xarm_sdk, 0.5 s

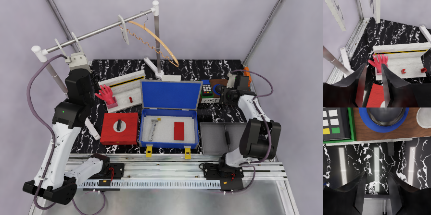R 362 -341 101, 59 3 -81, 0 -100 -5, 35. L 294 315 381, 92 30 -25, 30 -95 -3, 24. Camera -171 12 947, 50 0 -86, 0 -100 0
right.set_servo_cartesian([362.1, -341.4, 101.2, -176.8, -35.8, -2.0])
right.set_gripper_position(343)
left.set_servo_cartesian([294.2, 315.1, 381.1, -173.1, -75.4, 10.7])
left.set_gripper_position(239)

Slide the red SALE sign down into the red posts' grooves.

right.set_servo_cartesian([296.3, -265.6, 151.5, -166.2, -35.8, -17.9])
right.set_gripper_position(817)
left.set_servo_cartesian([294.3, 315.2, 380.9, -173.0, -75.4, 10.6])
left.set_gripper_position(240)
